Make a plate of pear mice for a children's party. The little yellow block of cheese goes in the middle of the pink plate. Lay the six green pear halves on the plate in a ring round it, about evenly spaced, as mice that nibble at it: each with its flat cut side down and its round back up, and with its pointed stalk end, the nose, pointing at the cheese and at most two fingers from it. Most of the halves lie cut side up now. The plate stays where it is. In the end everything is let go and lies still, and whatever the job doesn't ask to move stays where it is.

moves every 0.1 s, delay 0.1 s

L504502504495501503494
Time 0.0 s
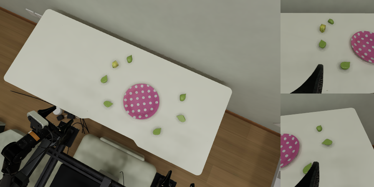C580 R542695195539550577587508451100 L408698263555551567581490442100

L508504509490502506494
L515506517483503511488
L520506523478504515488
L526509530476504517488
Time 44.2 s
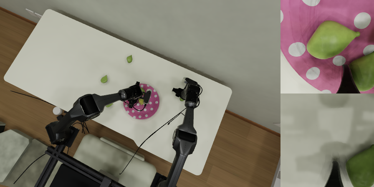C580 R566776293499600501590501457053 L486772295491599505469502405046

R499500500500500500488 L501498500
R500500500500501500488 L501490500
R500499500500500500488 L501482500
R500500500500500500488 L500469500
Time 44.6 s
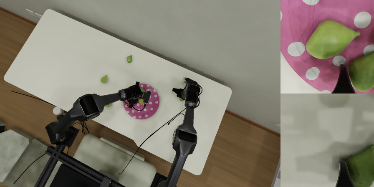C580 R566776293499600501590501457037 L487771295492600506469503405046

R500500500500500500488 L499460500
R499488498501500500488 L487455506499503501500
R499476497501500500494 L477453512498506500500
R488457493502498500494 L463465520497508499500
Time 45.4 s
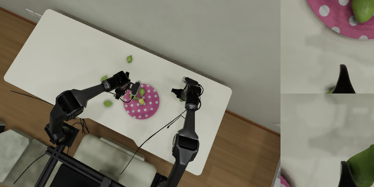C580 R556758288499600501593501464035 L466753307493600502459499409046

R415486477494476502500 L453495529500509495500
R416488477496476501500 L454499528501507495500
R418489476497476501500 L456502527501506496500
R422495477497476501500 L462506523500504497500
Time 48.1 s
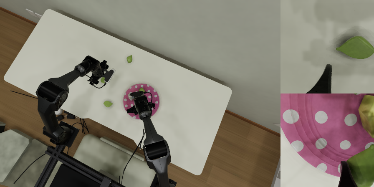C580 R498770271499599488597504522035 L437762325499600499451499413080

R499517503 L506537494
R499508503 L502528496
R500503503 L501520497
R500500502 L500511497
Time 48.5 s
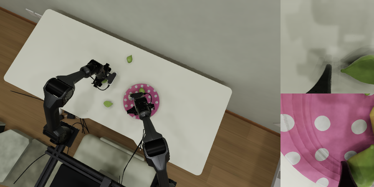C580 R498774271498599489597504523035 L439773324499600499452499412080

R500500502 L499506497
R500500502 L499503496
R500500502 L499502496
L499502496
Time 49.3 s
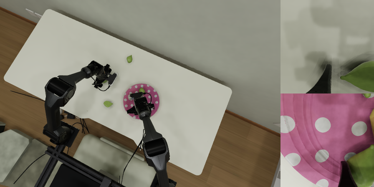C580 R498774272498599490597504523035 L439774323499600499453498412080

hold
hold
hold
R500500500500500500514 L500499500500500500494
R500500500500500500512 L500499500500500500494
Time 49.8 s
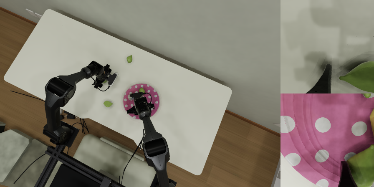C580 R498774272498599490597504523040 L439774323499600499452498412077

R500500500500500500506 L500500500500500500488
L500500500500500500488
R500491500 L500500500500500500488
R500482500 L500499500500500500488
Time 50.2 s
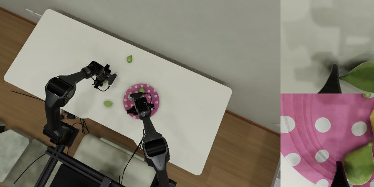C580 R498774272498599490597504523047 L439774323499600499452498412060

R500465500500501501500 L500500500500500500488
R500451500500502502500 L500500500500500500488
R499438495499508508500 L499488499500500500488
R498431492499513513500 L498476497499500500488
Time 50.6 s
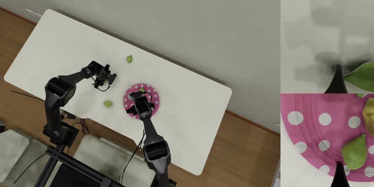C580 R497762272495599490597507521047 L439774323499600499452498412056

R499433488498519519500 L501455491499498497494
R499439483497523522500 L504438485498496495494
R498445480496524524500 L514432470494489487494
R497447479496524525500 L523432458491484480504
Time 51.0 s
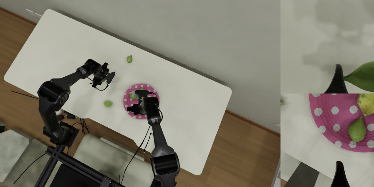C580 R496742268470595494596530499047 L440757320504600499457500410056

R496448480497524526500 L531437448487481474500
R496447481497524526500 L535439444485481471500
R496447481498523526500 L537439444484481470500
R496446481498523526500 L538438444483482469500
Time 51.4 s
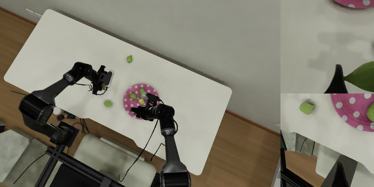C580 R495725261442581506576557470047 L451734301538592488480496402056

R495446481499522527500 L538438444482485469500
R495446482500522527500 L538437444481486469500
R496446482501521527500 L538436444479489469500
R496445482502520527500 L537435444478492469500
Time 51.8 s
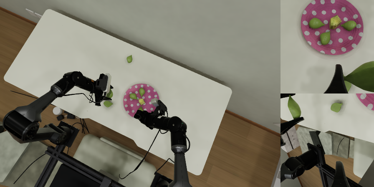C580 R494710257427564522551574455047 L461718286564574482492483402056

R496445482503519527500 L537434444477495469500
R496445482504517527500 L536434444476497469500
R496449483505515525500 L534436446475501471500
R497453484505513523500 L531437449474503473500
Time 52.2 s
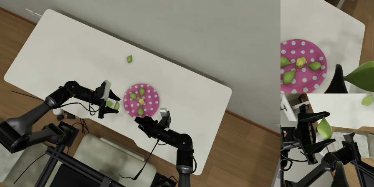C580 R493694252419541543518586452047 L473699268585544471489461409056

R497459485505510520500 L526443456477505478500
R498464487505507517500 L521449462479505481500
R498470489505505514500 L516460472484505485500
R498475490504503512500 L512467478487504488500
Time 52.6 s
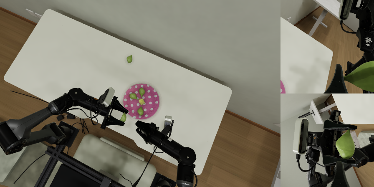C580 R492683249419522555494590456047 L481684254590517459475443422056

R498483492502501508500 L506478487492503492500
R497489494502500504500 L503487494495502495500
R497493495 L501492498498501497500
R498494496 L501493498498501498500
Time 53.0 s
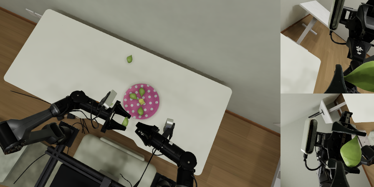C580 R492680248419518557490590457047 L483682252590512458472441424056

R498495496 L501494498
R498495496 L501494499
R498496497 L501494499
R498497497 L500495500
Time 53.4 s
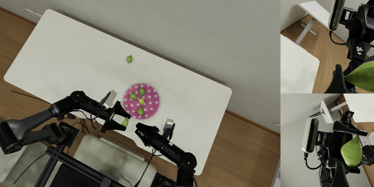C580 R492679248419517557490590458047 L483681252590511457472440426056

R499498498 L500497500
hold
hold
hold
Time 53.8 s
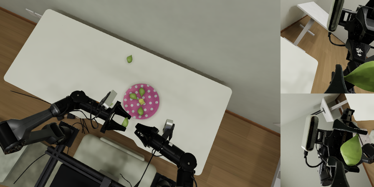C580 R492679247419517556490590458047 L483680252590510457471440426056

hold
R488503507502495500511
R476505513504491501511
R471506517505491501506
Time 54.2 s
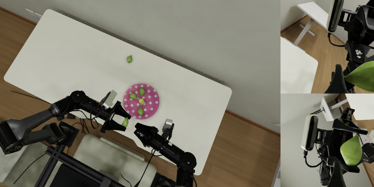C580 R487680249415515551491591459057 L483680252590510457471440426056

R472505518504494500500
R480504516503497499500
R486503514
R492503511
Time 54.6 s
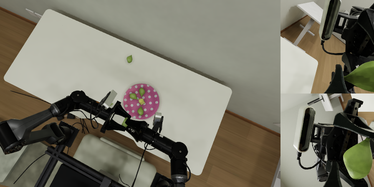C580 R480681252413513547492591460057 L483680252590510457471440426056

R496502508
R499502507
R500502506
R500502506
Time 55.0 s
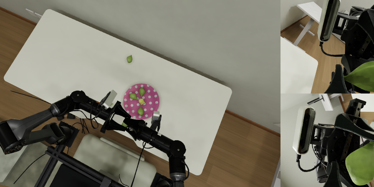C580 R480681253413513547492591460057 L483680252590510457471440426056

R500503506
R500502504
R500501502
hold
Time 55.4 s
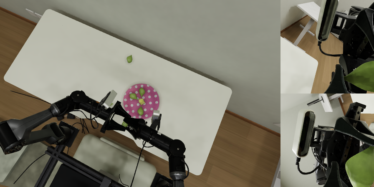C580 R480681254413513548493592461057 L483680252590510457471440426056

hold
hold
R500500500500500500494
R500500500500500500494
R500500500500500500488
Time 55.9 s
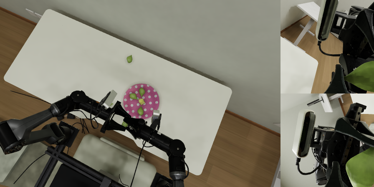C580 R480681254413513548493592461052 L483680252590510457471440426056

R500500500500500500488
R500500500500500500488
R500500500500500500488
R500500500500500500488
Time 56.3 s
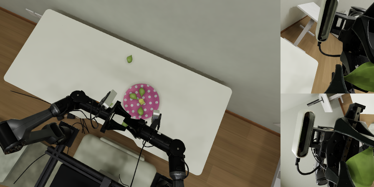C580 R480681254413513548493592461036 L483680252590510457471440426056

R500500500500500500488
R500500500500500500488
R500500500500500500494
R500500500500500500494 L500500500500500500526
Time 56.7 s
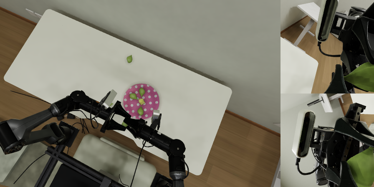C580 R480681254413513548493592461035 L483680252590510457471440426061

R500500500500500500494 L500500500500500500526
R500500500500500500504 L500500500500500500515
L500500500
R510500495500501499500 L491500504501499500500
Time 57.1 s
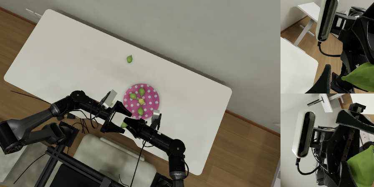C580 R480681254413513548493592461035 L483680252590510457471440426081

R521500490500502497500 L483499508501497501500
R526515493503498487500 L470505515500494507500
R526529496505492477500 L461510518498491513500
R520543504508485469500 L465525517493490522500
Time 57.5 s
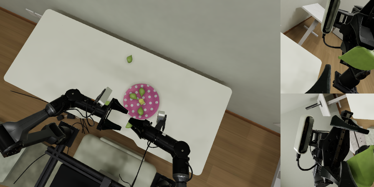C580 R487685253415522548504593464035 L475681257592515463479439424081

R516551511509480465500 L473538514489489529500
R514554514510477464500 L479546513487488532500
R513554514511474465500 L482550515487486534500
R512553514511472466500 L483551517488485534500
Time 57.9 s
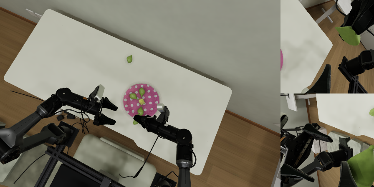C580 R494703260421553530551585484035 L466696262585544469514426434081

R513553514511470467500 L483551518489484534500
R514553515511469468500 L484552519490483533500
R514552516511468468500 L484552520491482533500
R515551516511466469500 L484552521493481533500
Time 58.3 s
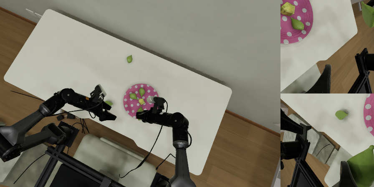C580 R497720266436576511577562517035 L460713266567570474552431449081

R515550517511465470500 L484552522495481532500
R516550517510464471500 L484553523499480532500
R517549517509464471500 L484554523501480531500
R517549518508463471500 L484555524503480530500
